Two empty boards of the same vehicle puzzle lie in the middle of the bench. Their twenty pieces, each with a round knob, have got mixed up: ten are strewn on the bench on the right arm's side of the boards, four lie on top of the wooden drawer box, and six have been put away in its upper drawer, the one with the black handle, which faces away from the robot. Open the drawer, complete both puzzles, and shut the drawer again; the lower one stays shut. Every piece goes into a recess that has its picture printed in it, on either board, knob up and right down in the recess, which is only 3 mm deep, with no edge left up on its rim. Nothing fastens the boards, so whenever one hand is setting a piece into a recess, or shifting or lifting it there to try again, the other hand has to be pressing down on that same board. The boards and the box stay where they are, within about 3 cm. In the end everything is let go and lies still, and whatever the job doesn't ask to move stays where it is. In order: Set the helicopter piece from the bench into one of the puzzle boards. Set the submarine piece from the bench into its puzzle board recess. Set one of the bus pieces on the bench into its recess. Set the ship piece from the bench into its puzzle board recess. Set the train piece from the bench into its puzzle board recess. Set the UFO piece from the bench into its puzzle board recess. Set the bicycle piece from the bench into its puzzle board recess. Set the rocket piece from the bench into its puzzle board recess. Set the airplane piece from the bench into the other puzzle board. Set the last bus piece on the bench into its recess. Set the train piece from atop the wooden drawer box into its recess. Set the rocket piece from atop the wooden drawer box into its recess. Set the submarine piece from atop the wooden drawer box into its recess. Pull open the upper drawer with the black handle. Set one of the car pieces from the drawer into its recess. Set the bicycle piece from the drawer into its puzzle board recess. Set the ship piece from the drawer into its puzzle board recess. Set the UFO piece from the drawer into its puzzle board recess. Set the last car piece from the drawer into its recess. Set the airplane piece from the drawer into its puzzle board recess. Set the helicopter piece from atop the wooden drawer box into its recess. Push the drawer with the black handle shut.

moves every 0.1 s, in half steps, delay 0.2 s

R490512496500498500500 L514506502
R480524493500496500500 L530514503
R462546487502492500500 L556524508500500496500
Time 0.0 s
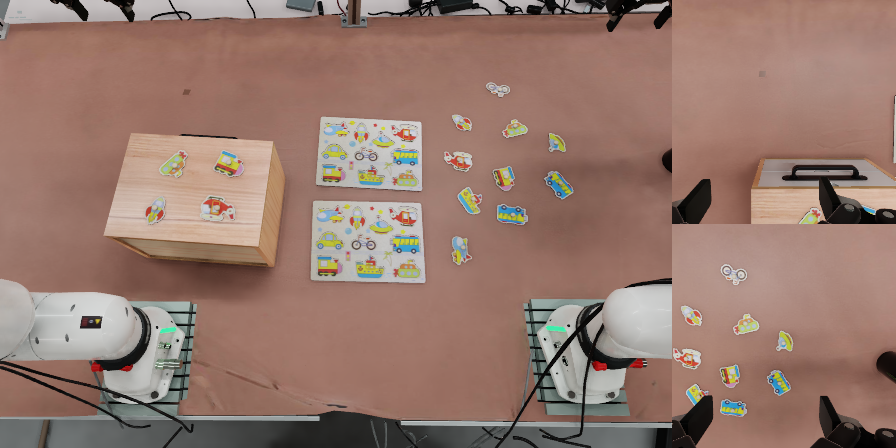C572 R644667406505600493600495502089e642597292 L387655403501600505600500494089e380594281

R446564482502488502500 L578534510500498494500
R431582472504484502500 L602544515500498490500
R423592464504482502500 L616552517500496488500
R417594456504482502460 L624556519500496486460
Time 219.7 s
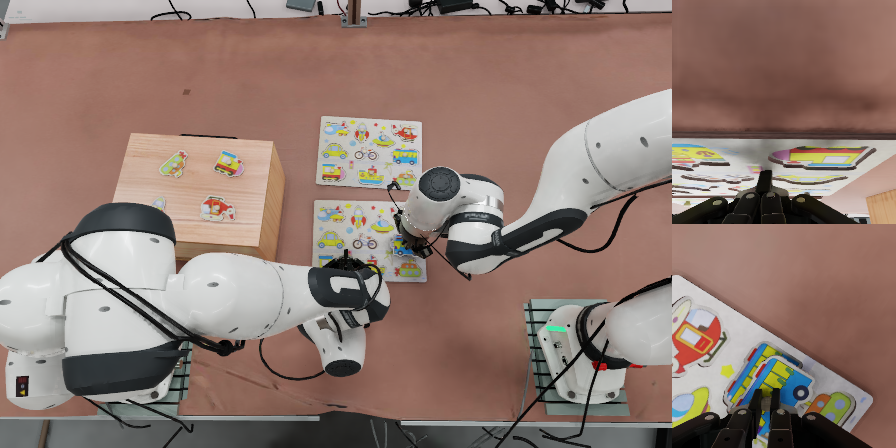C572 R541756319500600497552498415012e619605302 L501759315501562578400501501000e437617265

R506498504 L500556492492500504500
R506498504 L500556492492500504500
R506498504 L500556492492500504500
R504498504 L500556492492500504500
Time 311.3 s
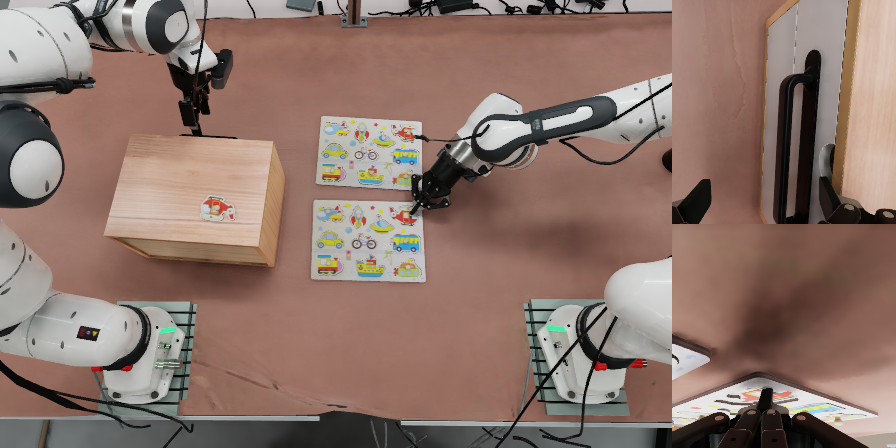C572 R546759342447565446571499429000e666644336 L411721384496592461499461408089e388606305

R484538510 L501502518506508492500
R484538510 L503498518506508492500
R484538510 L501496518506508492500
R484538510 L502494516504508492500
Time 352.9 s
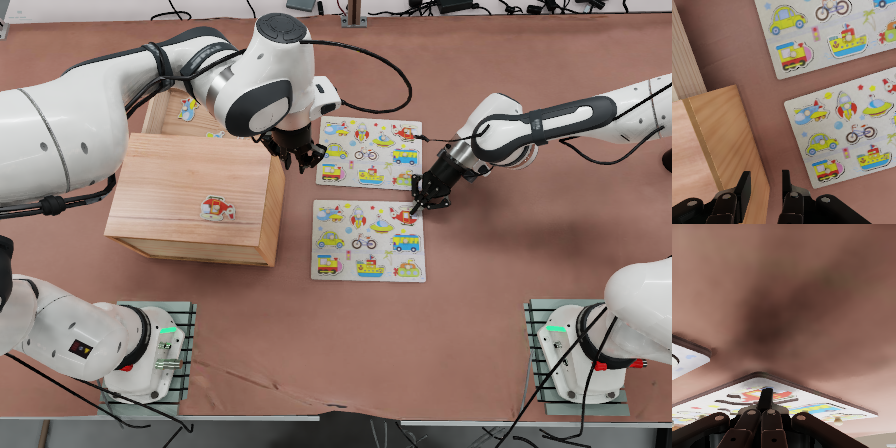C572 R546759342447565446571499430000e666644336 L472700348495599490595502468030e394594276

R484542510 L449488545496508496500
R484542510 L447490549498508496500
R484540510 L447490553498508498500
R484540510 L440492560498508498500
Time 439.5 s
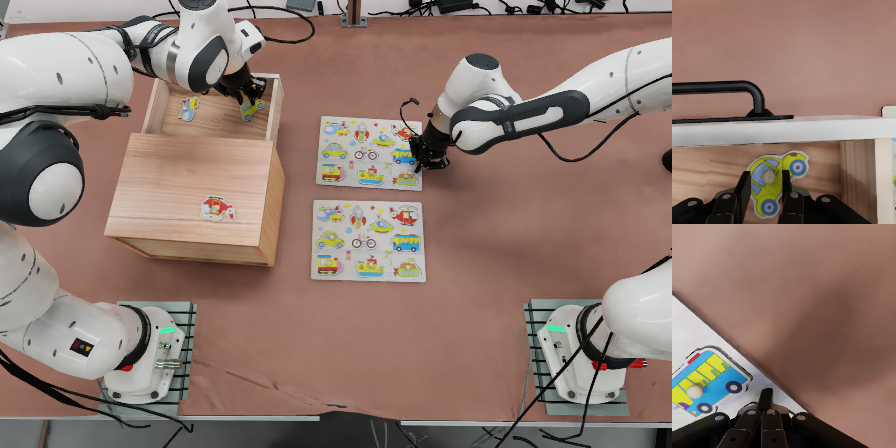C572 R551760374479595477571499429000e642626330 L436726407501599511600500490030e396605302

R492520500 L506522510
R492520500 L506522512
R492520500 L506520514
R492520500 L508520516
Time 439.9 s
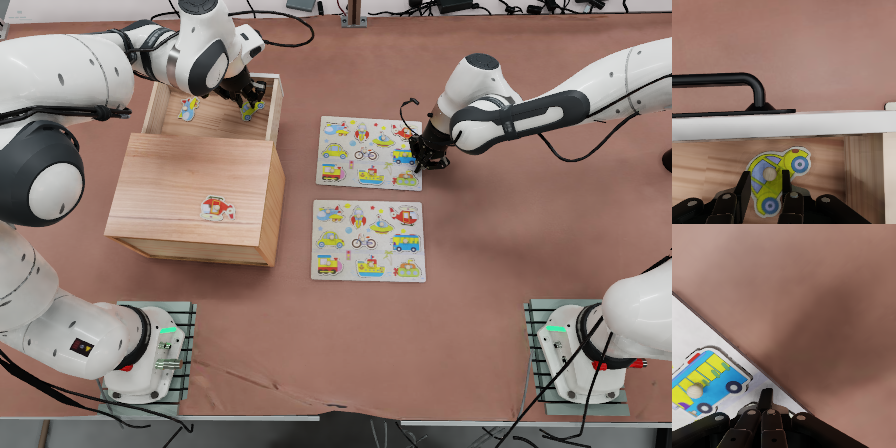C572 R551760374479595477571499429000e642626330 L436727406501599510600500490030e396605302

R492520500 L508520516
R492522500 L508520516
R492522500 L508520516
R492522500 L508520516
R492522500 L507518518
R492522500 L507518518
R492522500 L508516516
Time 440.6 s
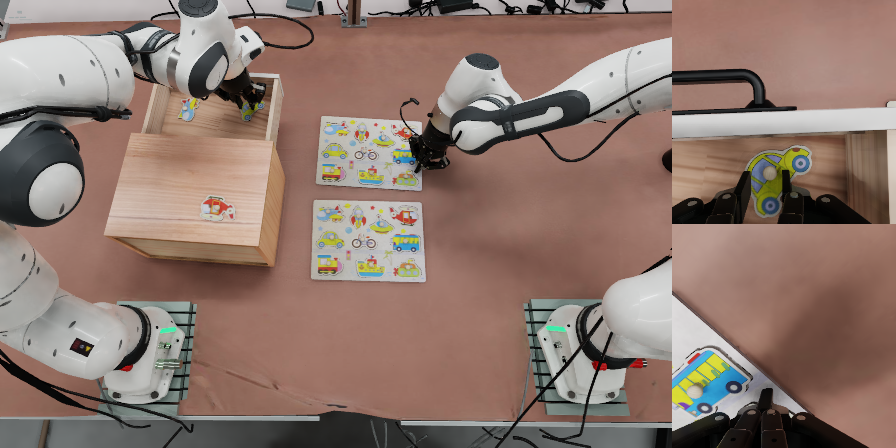C572 R551760374479595477571499429000e642626330 L436728406501599511600500490030e396605302

R492520500 L506514514
R492520500 L506510514
R492522500 L506508512
R492522498 L506506512
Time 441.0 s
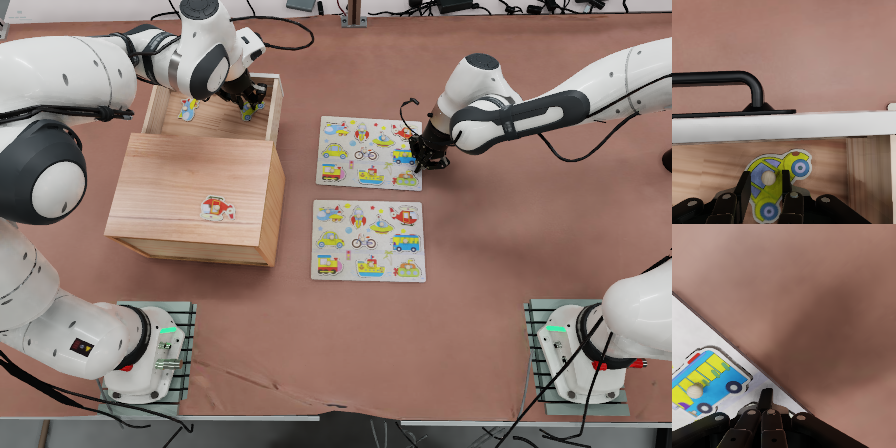C572 R551760374479595477571499429000e642626330 L436729406501599511600500490030e396606303

R492522500 L506504512
R492522498 L506504512
R492522498 L506504512
R492522500 L506504512
R492522500 L506504512
R492522500 L504504510
R492522500 L504502508
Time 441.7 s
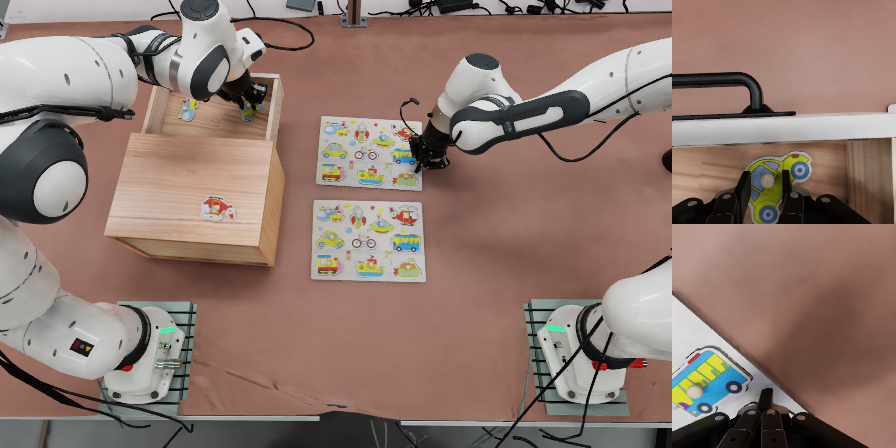C572 R551760374479595477571499429000e642626330 L436730407501599512600500490030e396606303

R492522498 L502502506
R492520498 L502502504
R492520500 L502502504
R492520500 L502502504
R492520500 L500502504
R492520498
R492520498
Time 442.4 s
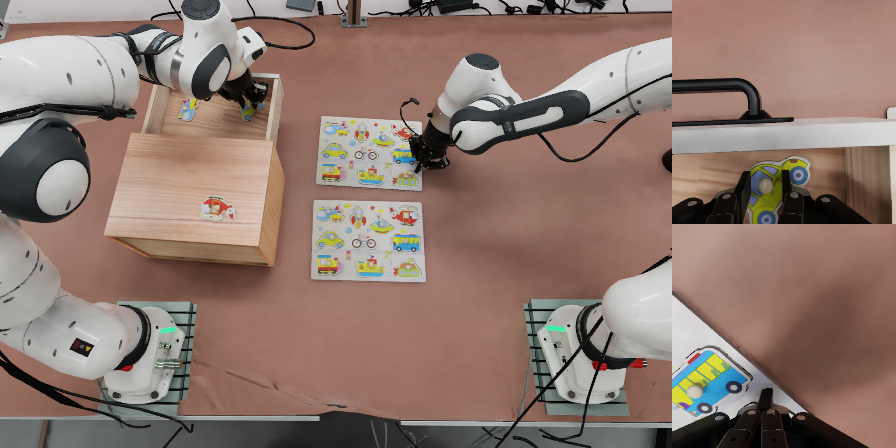C572 R551760374479595477571499429000e642626330 L437730408501599512600500490030e396606304

R492520498
R492520500 L498502498500500500471
R492520498 L498502498500500500471
R492520500 L498502498500500500472
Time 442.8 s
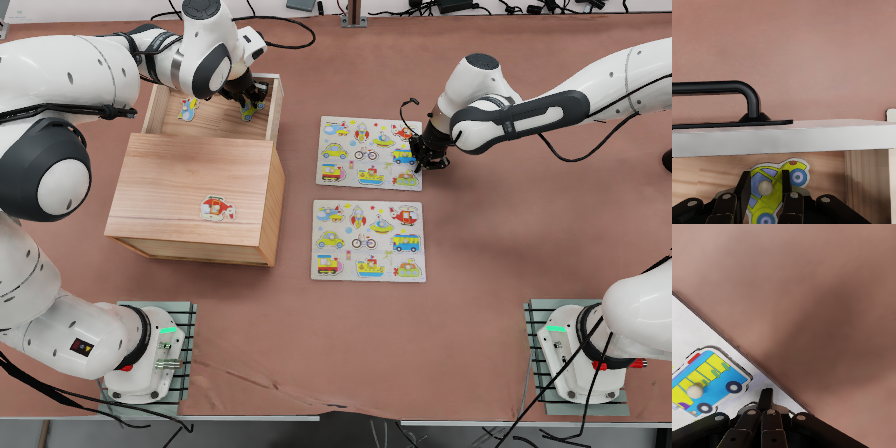C572 R551760374479595477571499429000e642626330 L437730408501599512600500490029e396606304

R492520500 L500504496498500500489
R492520498 L500504496498500500489
R492520500 L500504496498500500489
R492520498 L500504496
R492520498 L500504496
R492520500 L500504496
R492520500 L500504496
R492520500 L500504496
R492520500 L500504496
R492522498 L500504496
R492522498 L500504496
R492522498 L500504496
R492522500 L500504496
R492522498 L500504496
R492522498 L500504496
R492522500 L500488496
R492522500 L500472496
R492522500 L500442496
R492522500 L502414500
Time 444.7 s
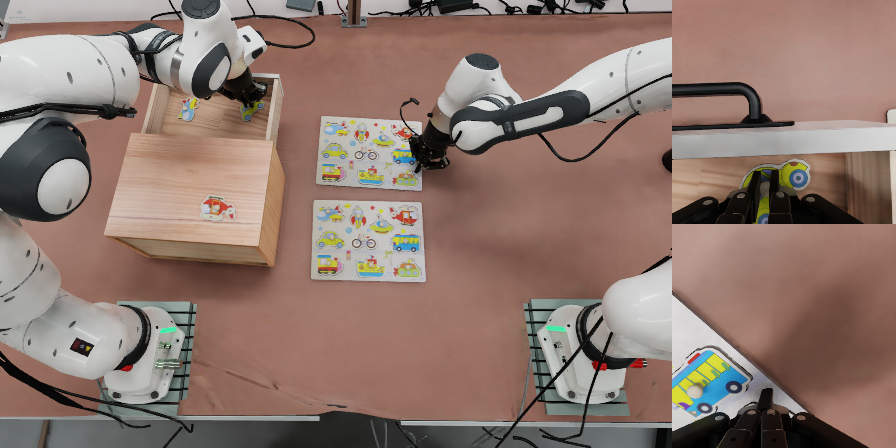C572 R551760374479595477571499429000e642626330 L437730408501599511600500490012e396606304

R492522498 L502378500
R492522500 L502352496
R492522498 L520342487504506498490
R492522498 L539346477504510498490
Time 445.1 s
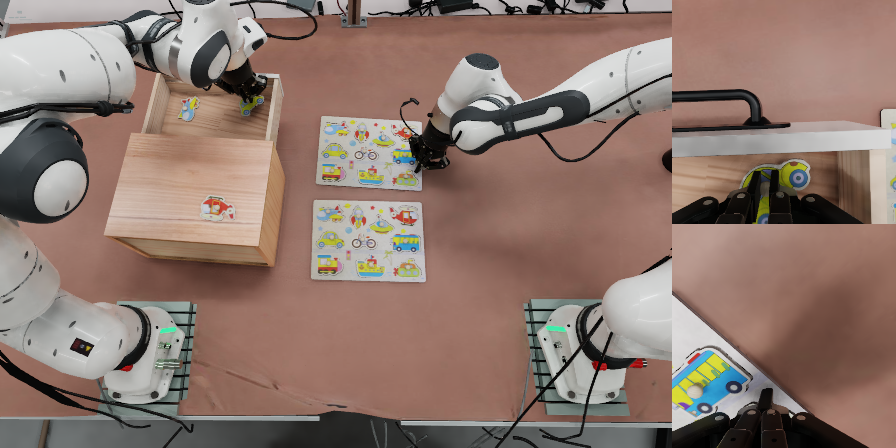C572 R551760374479595477571499429000e642626330 L437720409500600510600501490012e396605302

R492522500 L569378466504518498490
R492522500 L593410461504526498490
R492522498 L609444459502532498490
R492522498 L617466459502536500490
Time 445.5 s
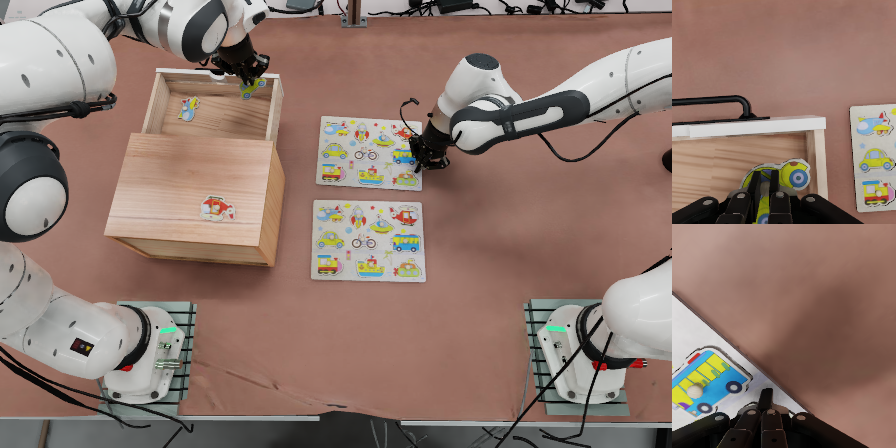C572 R551760374479595477571499429000e642626330 L444704407501599510599500486012e395602297

R492522500 L617476463502538500490
R492520500 L619482469504538500490
R492520498 L619484475504538500490
R492520500 L621484477504538502490
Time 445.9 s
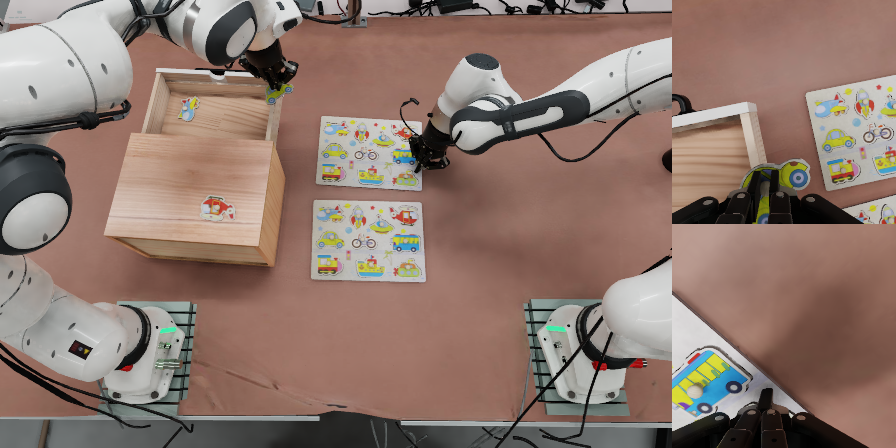C572 R551760374479595477571499429000e642626330 L465701399505599510595498470012e398602296

R492520500 L621492479504538502490
R492520498 L621500479504538502490
R492520498 L602532485504540500490
R492520498 L586558490504540500490
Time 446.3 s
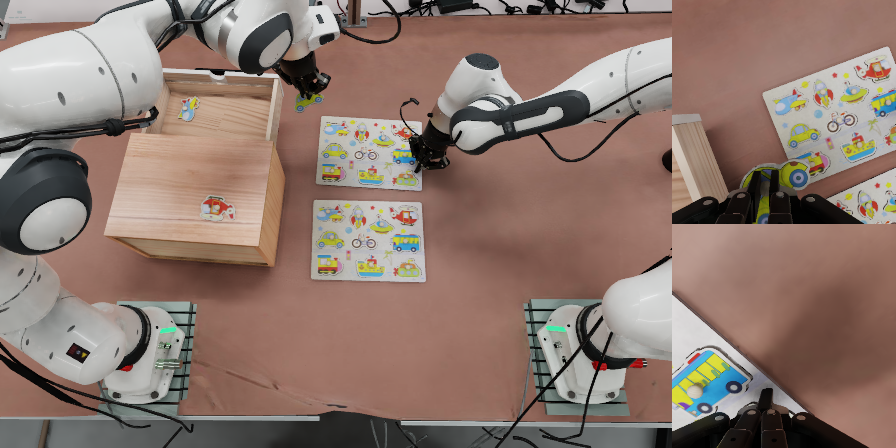C572 R551760374479595477571499429000e642626330 L483702393506599509589498455012e404606298

R492520500 L556586500504540500490
R492520498 L536602509506538500490
R492520498 L520608513506538498490
R492522500 L512610512506538498490
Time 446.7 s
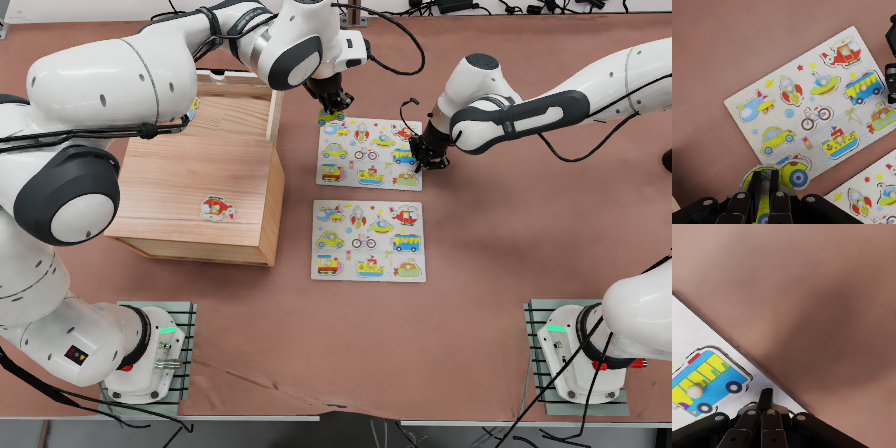C572 R551760374479595477571499429000e642626330 L493715390507600506580498440012e409611304

R492522498 L508610508506540498490
R492522500 L504608506506540498490
R492522500 L504596504506538496490
R492522498 L502586504506534496490
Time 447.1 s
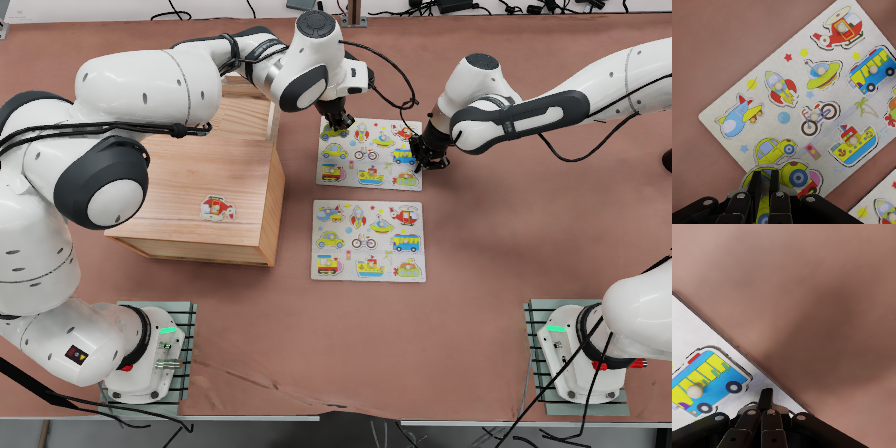C572 R551760374479595477571499429000e642626330 L494735391508600505570498428012e413619310

R492522498 L502568504506530496490
R492522498 L502554504506526498490
R492522498 L504536504506524498490
R492522498 L506524506506520498490
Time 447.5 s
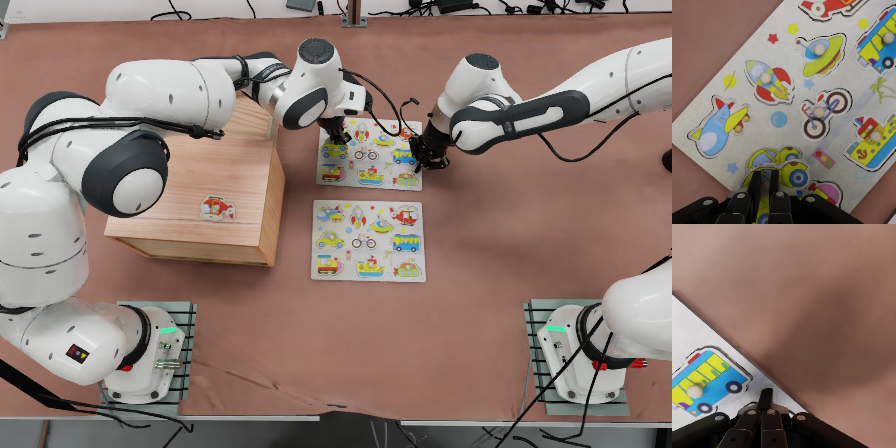C572 R551760374479595477571499429000e642626330 L494751391509600503560497420012e415625316

R492522498 L506512508506516496490
R492520498 L506504510508512496490
R492520498 L506496512508510496490
R492520498 L506492510506510498490
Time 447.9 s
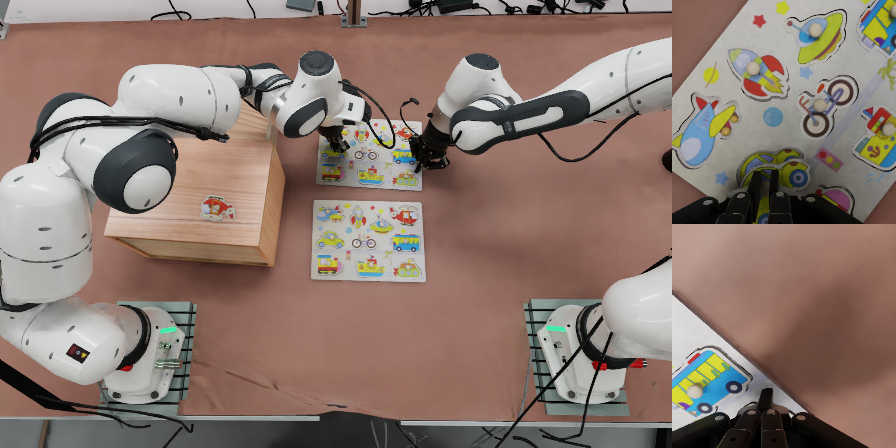C572 R551760374479595477571499429000e642626330 L494757390509600503556497417012e415628318

R492520498 L506488510506508498490
R492520498 L506486510506508498490
R492520498 L506484512506508498490
R492520498 L506484512506508498490
